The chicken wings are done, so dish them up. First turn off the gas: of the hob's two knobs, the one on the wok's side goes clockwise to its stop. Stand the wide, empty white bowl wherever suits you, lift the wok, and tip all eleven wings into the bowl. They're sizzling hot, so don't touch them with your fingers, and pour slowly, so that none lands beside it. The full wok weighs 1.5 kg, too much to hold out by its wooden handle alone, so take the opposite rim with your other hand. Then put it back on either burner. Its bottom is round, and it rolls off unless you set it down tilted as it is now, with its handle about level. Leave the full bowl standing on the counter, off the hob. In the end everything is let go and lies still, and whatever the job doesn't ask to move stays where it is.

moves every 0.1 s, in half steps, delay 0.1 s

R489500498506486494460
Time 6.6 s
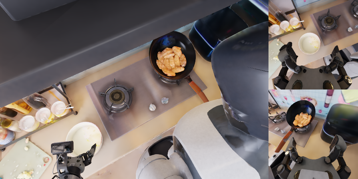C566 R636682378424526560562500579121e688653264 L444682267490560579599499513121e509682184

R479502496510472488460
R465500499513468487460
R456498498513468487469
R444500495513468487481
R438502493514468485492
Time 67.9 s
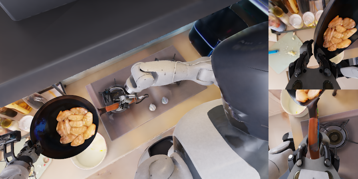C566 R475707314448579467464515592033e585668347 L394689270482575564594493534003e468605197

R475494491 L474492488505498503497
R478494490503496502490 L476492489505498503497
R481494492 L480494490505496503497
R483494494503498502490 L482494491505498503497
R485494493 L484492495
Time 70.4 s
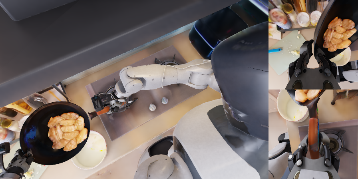C566 R464708311448580469461510591033e575662341 L385692263479571567593492537003e464610198

R499496497 L494492501
L496494499
L497496501
L497496501
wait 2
R500506500503498507490 L506494494505496508497
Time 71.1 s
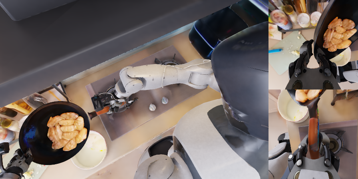C566 R464708310448580469461510591033e576663341 L385691263479571567593492537003e465609198

R503512499507496512490 L516488487508496513497
R508520498507496512490 L525492480507496512497
R507522500507496512490 L526496481505496510497
R506522502507496512490 L524496485507496512497
R507520500510498511490 L523496484507498512497
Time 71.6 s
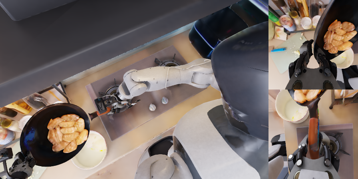C566 R464710310440574472457499590033e579666344 L389687259467562571591501541003e471604195

R507518500508498510490 L521498485506498509497
R506516499506498509490 L518500488507498507497
R503514502507500507490 L517500489506498506497
R504514501506500506490 L514500490506498506497
R502512501505500508490 L513500492506500506497
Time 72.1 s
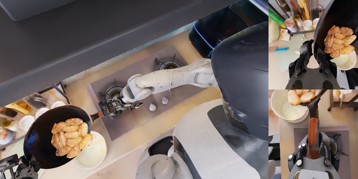C566 R465712310434571475456490589033e583668345 L392686256461555574591507542003e475601192

R503512502506500506490 L512500493504500505497
R502512504506500506490 L512500493504498505497
R499512504506500506490 L512500493505498508497
R501512503506500506490 L513502492505498508497
R501512503505500508490 L513502492504498505497
